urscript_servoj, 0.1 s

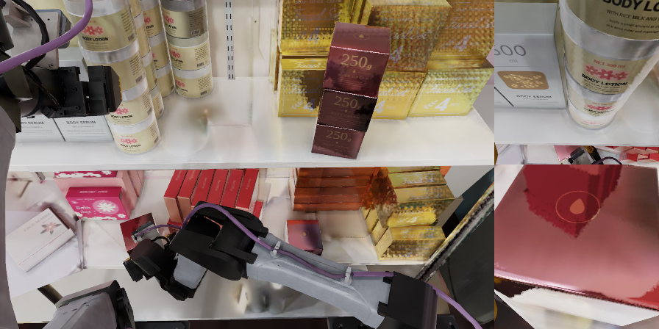R joints 65 182 105 41 25 16, 308 277 -343, 70 49 -52, 58 -81 1, 93. L joints 19 53 65 -49 15 10, 273 269 199, 82 1 -58, 2 -100 2, 93. Camera -152 23 498, 67 -1 -74, -2 -100 0
servoj([1.1406, 3.1715, 1.8300, 0.7243, 0.4373, 0.2799]) # right
rq_move(0) # right
servoj([0.3352, 0.9168, 1.1273, -0.8499, 0.2642, 0.1678]) # left
rq_move(0) # left

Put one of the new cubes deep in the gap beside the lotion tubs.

servoj([1.1695, 3.2056, 1.9016, 0.6488, 0.4742, 0.3029]) # right
